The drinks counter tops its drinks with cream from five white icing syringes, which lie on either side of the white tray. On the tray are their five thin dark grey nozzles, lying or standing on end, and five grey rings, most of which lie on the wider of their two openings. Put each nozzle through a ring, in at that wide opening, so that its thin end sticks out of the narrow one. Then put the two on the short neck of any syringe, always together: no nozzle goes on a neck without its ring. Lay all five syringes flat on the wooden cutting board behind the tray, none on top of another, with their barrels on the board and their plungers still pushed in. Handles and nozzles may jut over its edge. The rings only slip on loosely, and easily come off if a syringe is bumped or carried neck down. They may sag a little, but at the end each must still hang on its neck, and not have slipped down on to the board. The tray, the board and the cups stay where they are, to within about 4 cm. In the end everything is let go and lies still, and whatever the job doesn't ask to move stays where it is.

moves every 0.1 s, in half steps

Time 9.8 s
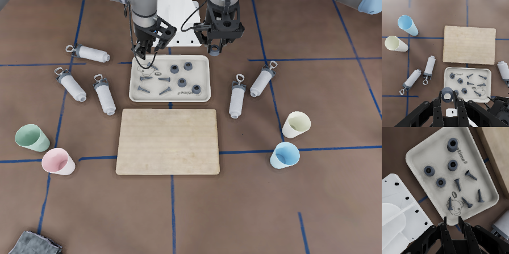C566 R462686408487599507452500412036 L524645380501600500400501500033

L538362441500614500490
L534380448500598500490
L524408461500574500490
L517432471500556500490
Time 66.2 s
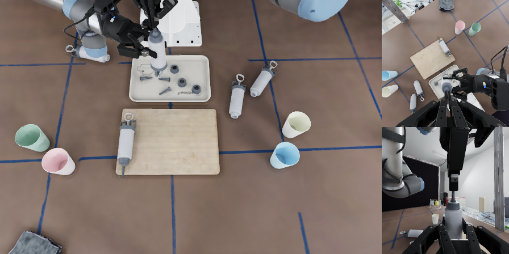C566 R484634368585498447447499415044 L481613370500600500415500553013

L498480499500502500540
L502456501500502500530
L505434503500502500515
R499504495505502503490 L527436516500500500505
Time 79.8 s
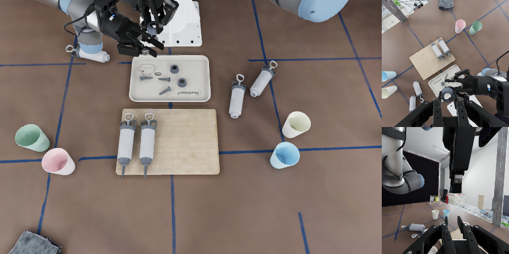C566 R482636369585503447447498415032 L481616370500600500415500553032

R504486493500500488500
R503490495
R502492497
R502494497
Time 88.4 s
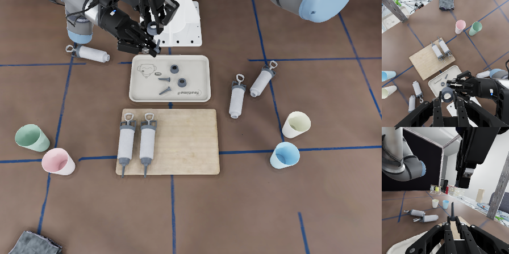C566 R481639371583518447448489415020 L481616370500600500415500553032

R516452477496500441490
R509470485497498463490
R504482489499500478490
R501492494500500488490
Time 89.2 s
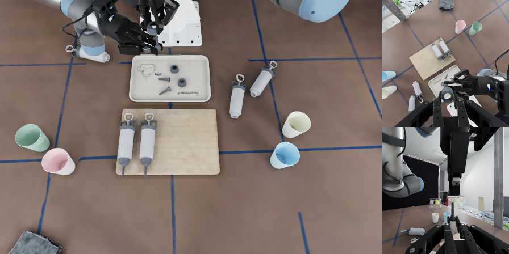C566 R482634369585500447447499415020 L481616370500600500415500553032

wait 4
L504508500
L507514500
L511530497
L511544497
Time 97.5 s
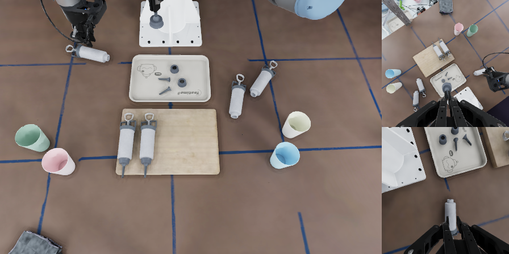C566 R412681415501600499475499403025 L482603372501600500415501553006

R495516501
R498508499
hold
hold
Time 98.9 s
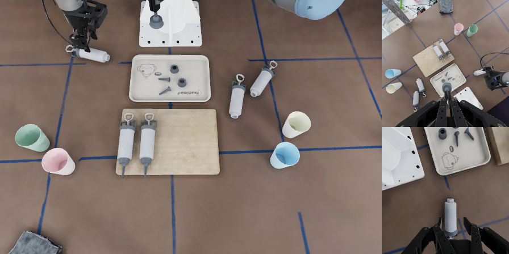C566 R412684415500600500475500403063 L482603372501600500415501553006

R503592499
R502604501
R502592501
R502576501
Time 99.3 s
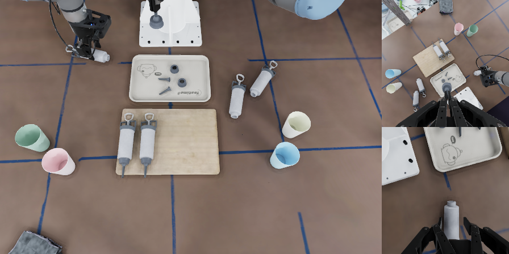C566 R412695415500600499476499403063 L482603372501600500415501553006

R502552501
R502532501
R501518503
R501508503
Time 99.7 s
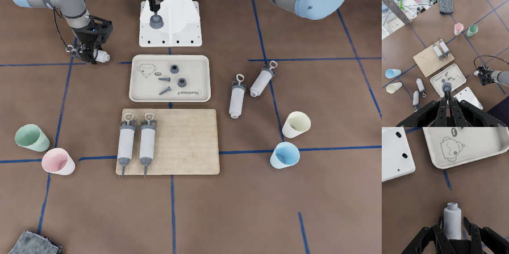C566 R412700415500600499476499403063 L482603372501600500415501553006

R501504503
hold
hold
hold
hold
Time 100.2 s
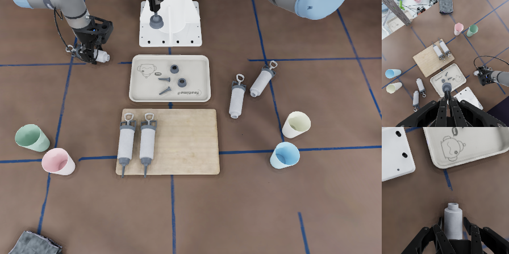C566 R412701415500600499476499403063 L482603372501600500415501553006

R500498500500500500460 L500506500
R500498500500500500460 L500512500
R500498500500500500460 L500512500
L500510500
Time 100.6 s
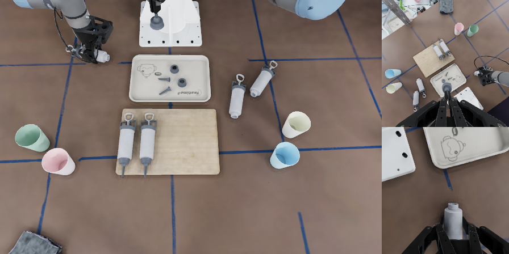C566 R412701415500600499476499403049 L482604372501600500415501553006

R500498500500500500460 L499506502
R500498500502500501460 L499504502
R498488499502500501460
R498478499500500500460
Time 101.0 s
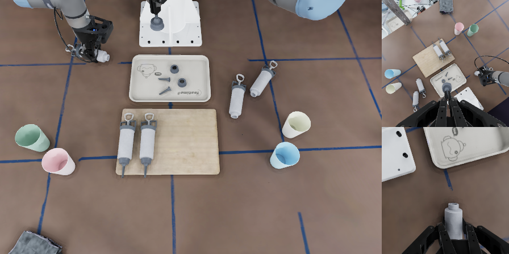C566 R412700415500600500476500403044 L482605372501600500415501553006

R501446498
R499418497
R508380491496502495490
R519350484492504490490
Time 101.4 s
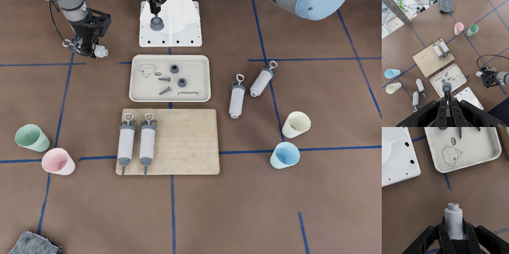C566 R412691415501600499476499403044 L482605372501600500415501553006

R549346464483506474490
R577348446475510460490
R615362422465514437490
R646372401457518420490
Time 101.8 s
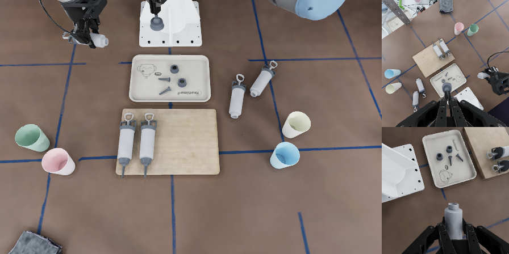C566 R421673409516598489472494404044 L482605372501600500415501553006

R667380388452520406490
R679382381450520397490
R682386376450520393490
R684384375449518390490
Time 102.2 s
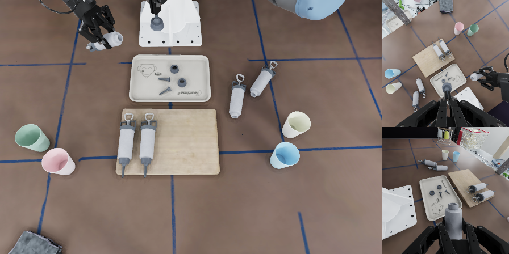C566 R443659395552579468461489409044 L482605372501600500415501553006

R683384374452516390490
R681384373453516388490
R668390379456512394490
R656398388460510399490
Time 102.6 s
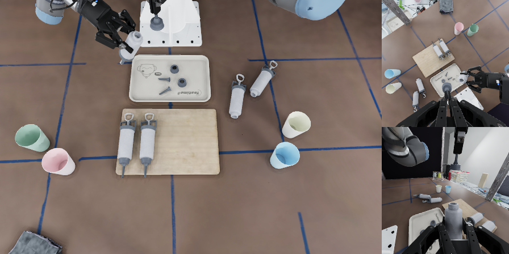C566 R466646380578541452451492413044 L482605372501600500415501553006

R632412404465506414490
R612424418471504427490
R584444438479502445490
R561458453485502459490
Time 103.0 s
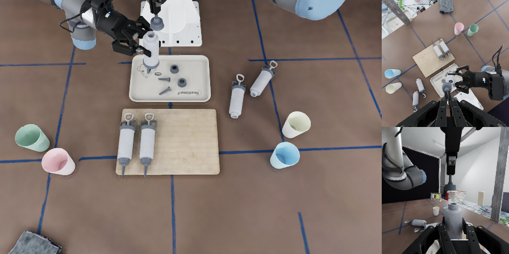C566 R480636370585508447447498415044 L482605372501600500415501553006

R537474469490502473490
R521486480493502484490
R511492490495500492490
R504498493
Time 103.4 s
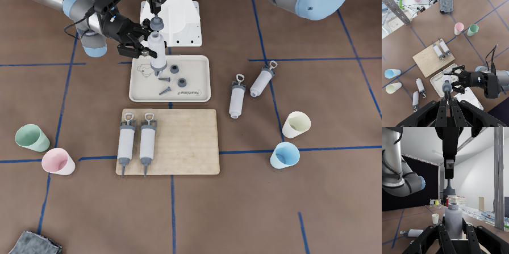C566 R484634368585499447447499415044 L482605372501600500415501553006

R502500497
hold
hold
hold
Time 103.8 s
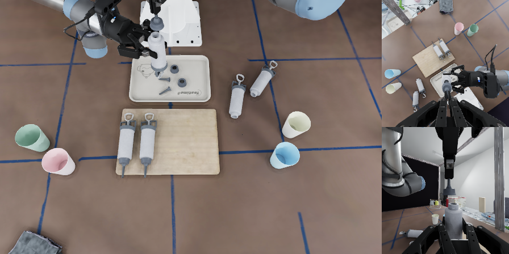C566 R484634367585498447447499415044 L482605372501600500415501553006

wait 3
L496510495
L495520490
L490530485
L491538480
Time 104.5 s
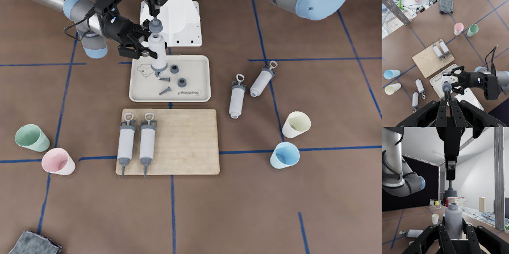C566 R484634367585498447447499415044 L482606371500600500415500553006

L493540484
L495542490
L496536491
L493532491
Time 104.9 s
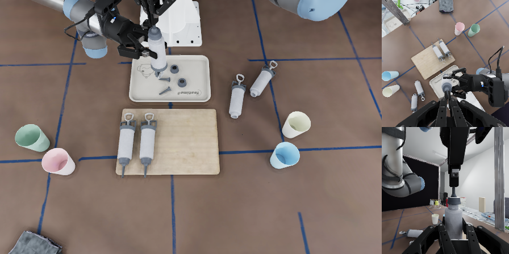C566 R484634367585498447447499415044 L481611369500600500415500553006

L502524492
L512518496
L513512505
L511508516
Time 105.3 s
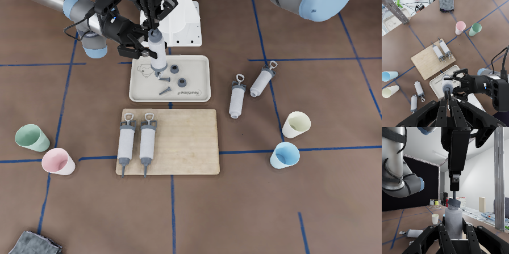C566 R484634367585498447447499415044 L481613369500600500415501553006

L500504516
L490504517
L485504505
L484502495
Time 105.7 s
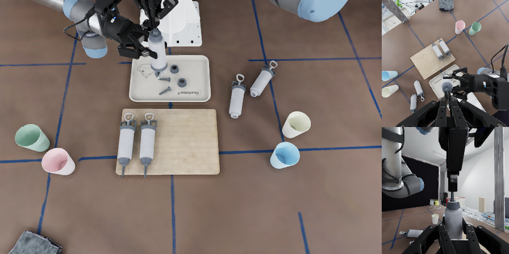C566 R484634367585498447447499415044 L481613370501600500415501553006

L493502489
L503500488
L509500493
L512500500
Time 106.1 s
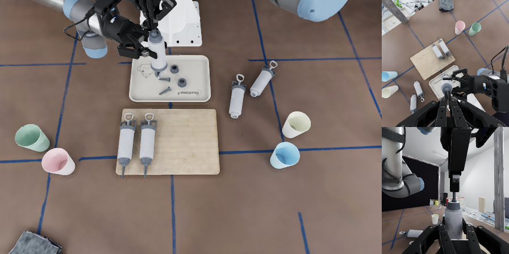C566 R484634367585498447447499415044 L480614369501600500415501553006

L508502502
L502502504
L500502504
hold
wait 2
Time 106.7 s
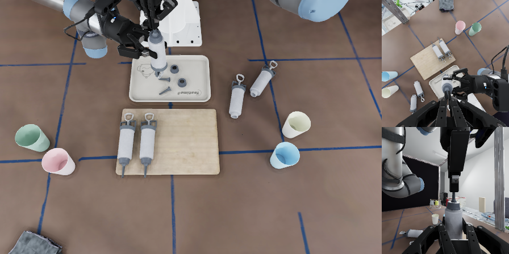C566 R484634367585498447447499415044 L481614369500600500415501553006

hold
hold
hold
hold
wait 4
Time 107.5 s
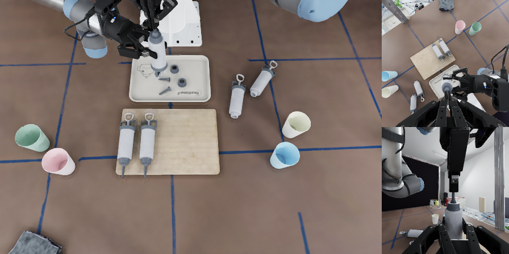C566 R484634367585498447447499415044 L481614370501600500415501553006

L501498498500500500540
L501498498500500500540
L501488498500500500540
L501480498500500500540
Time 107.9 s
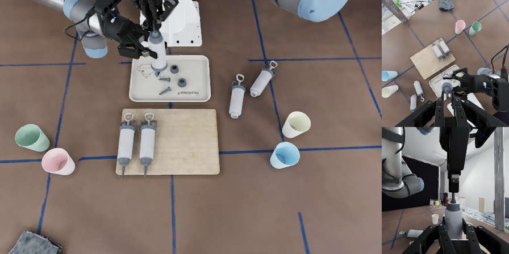C566 R484634367585498447447499415044 L481614370501600500415501553028

L503456499499500502530
L505436503499500502515
R500504493506502501490 L525438517499500502505
R500510488511504504490 L545446529500500500505
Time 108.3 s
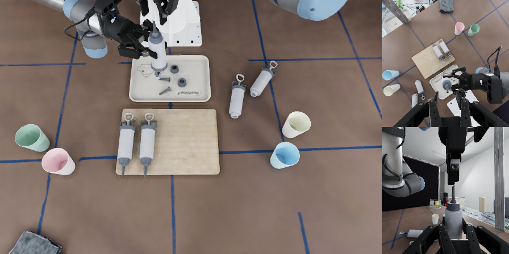C566 R484634367585499447447499415044 L482608371500600500415500553050

R501524471525508513490 L577464551
R502536454537510520490 L603480569
R504556430557518529490 L614494575
R506574413572526539490 L614502578
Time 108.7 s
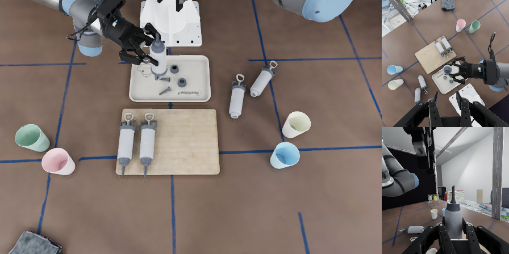C566 R485638362582513445443507418044 L492604378500600500415500553051

R505590394588538548490 L592506564
R503602378598548554490 L572506550
R499610369602558559490 L548504533
R499610366601566561490 L528502519
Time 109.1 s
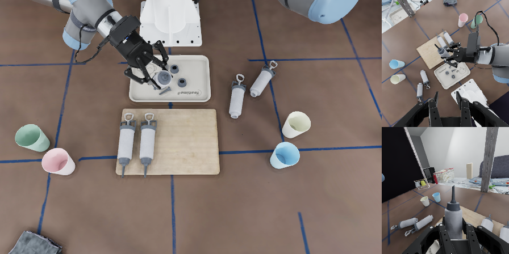C566 R487651348565551445428522435044 L502605384500600500415500553051

R495612364599576564490 L515502509
R495610364594582565490 L509502505
R493614368586582566490 L503502502
R493616375580580564490
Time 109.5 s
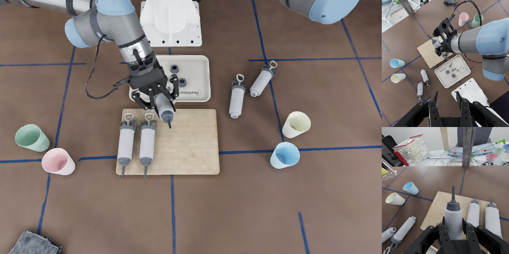C566 R487666332530585457406518470044 L503605385500600500415500553051

R494618394569564556490 L503512499
R495620411559552545490 L503524499500504500500
R497616431550534530490 L504554498501510498500
R497614447543522518490 L505582496502514497500
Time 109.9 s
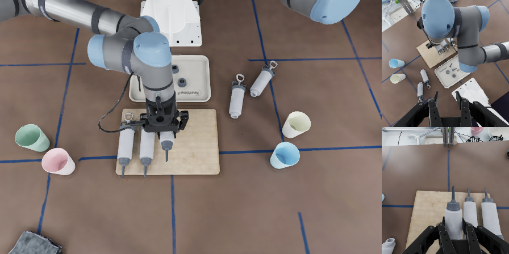C566 R487681320504597478400503495044 L504608385501600500416501554051

R498598461535512512490 L507626492503522495500
R499584474529506506490 L509662489505528491500
R500564484526502504490 L512690488507532492500
R499550490522502502490 L513706489508536491500
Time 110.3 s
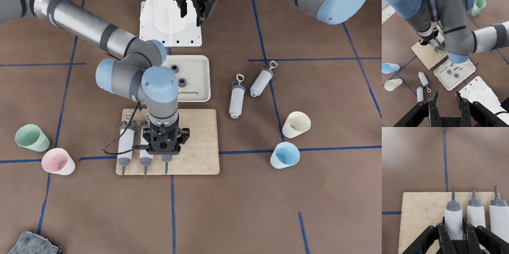C566 R487692317500600491400500499044 L505625384503600502422502563051

R500536496519500500490 L513694489507534492500
R499528497516500500490 L512678491507532492500
R501518498512500500490 L510640495506524494500
R501510498507500500490 L508606495503518495500
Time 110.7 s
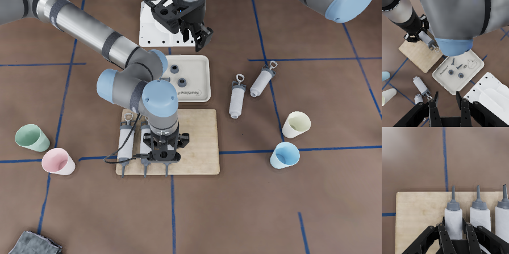C566 R487696317500600498400499499044 L506646383507600504431502573051

R501504498 L505568496502512497500
L502540497501506498500
L501522498
L501512498
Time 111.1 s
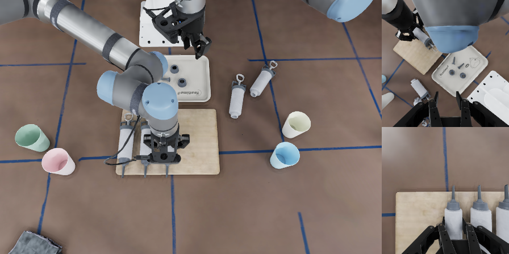C566 R487696317500600499400500499044 L507652383508600504434502575051

L500506500
L498504499
hold
hold
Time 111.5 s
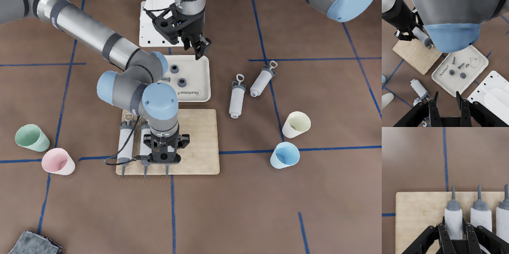C566 R487696317500600499400500499044 L507653383508600504434502575051

hold
hold
hold
R498500499500502500514 L509500501500502500486
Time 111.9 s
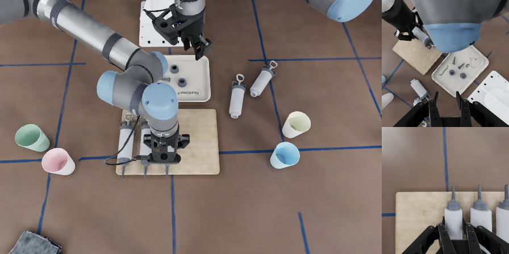C566 R487696317500600499400500499044 L507653383508600504434502575051

R498500499500502500508 L518502501500502500486
R498500499500502500508 L546510502500502500486
R498500499500500500508 L569514502501502498490
R498490499500500500508 L607524501501504498500
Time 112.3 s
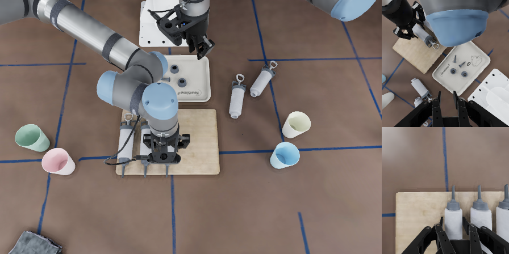C566 R487696317500600499400500499054 L511655383508600504435502576036

R498480499 L636530502
R498450499 L665538505501506498500
R498424499 L685542506503508499500
R497396498 L691542507503508499500
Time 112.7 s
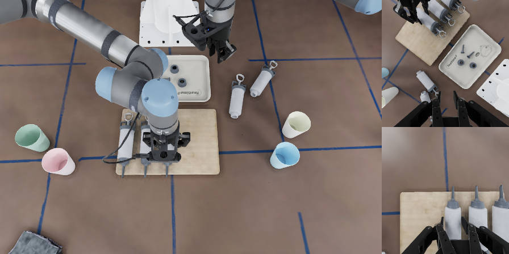C566 R487691316500600499400500499052 L529659384509599505437502577036

R496374500 L691542507503508499500
R491382511500494500500 L672538505501508498500
R487398522502490501500 L653532505501506498500
R477432549502478501500 L616524504
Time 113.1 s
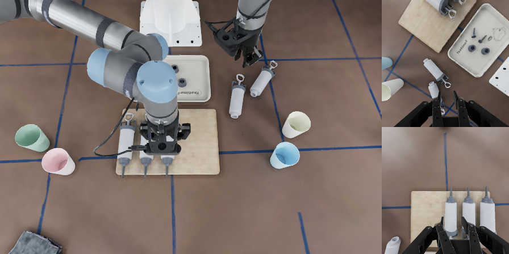C566 R487677318500600499400500497052 L550664384510599506439502580036

R468462572502468501500 L588516504
R462486610500450500500 L557510502
R461502642500436500500 L534504502
R469512673500424500500 L519502500
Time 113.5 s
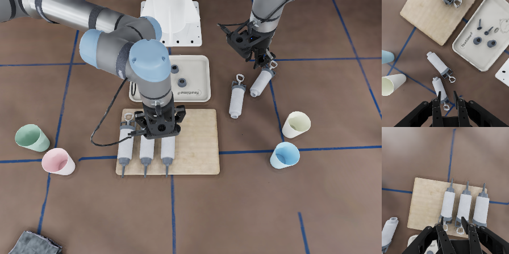C566 R483674329500600499402500479052 L558666385510599506440502580036

R479516695502414501500 L510500499
R499516707502410501500 L505498499
R517518713502408501500 L503498499
R542516710502408501500
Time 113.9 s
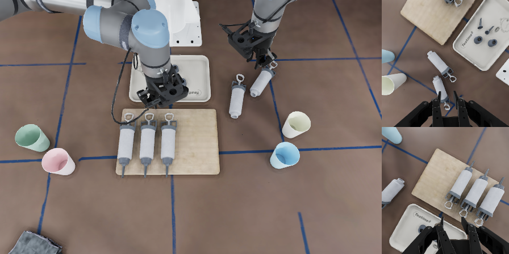C566 R483676353500600500416500445052 L559666385510599506440502580036

R560516706500410500500
R574518689500418500500
R581518672500426500500
R572532636500442500500
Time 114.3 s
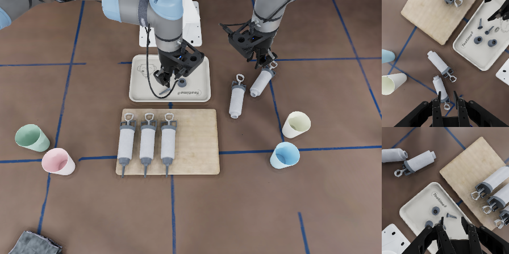C566 R490679376500600500440500420052 L559666385510599506440502580036

R565544609500454500500
R546550572500470500500
R529552545500482500500
R517538526500490500500
